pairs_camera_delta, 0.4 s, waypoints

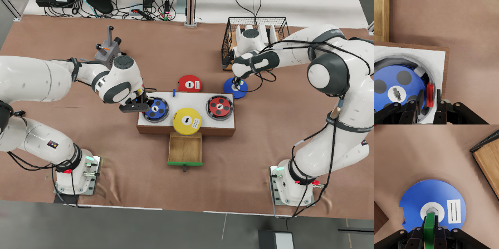R 282 -235 1260, 5 43 90, 55 -77 34, 14. L -220 -81 1103, -1 40 91, -100 4 -3, 26. Camera 1116, 1 -40 -92

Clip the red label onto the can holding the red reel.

R: position x=+0 y=+3 z=+5 rotation rx=+0.2 ry=-8.2 rz=-18.6 grip=-13 | L: position x=-1 y=+0 z=-2 rotation rx=-0.1 ry=+0.1 rz=+0.5 grip=-26
